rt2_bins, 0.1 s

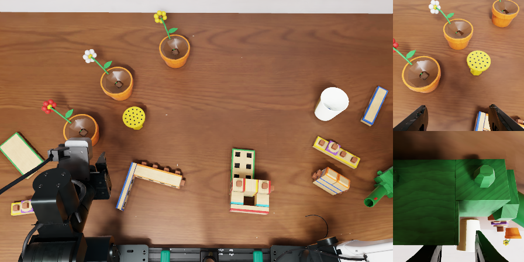R 194 -508 63, 62 36 -70, -50 86 -1, 25. L 207 254 226, 82 2 -57, 3 -100 1, 47. Camera 24 31 901, 34 0 -94, 0 -100 0

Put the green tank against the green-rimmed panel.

0 129 128 127 128 128 128 183 128 128 128 128 128 128 121
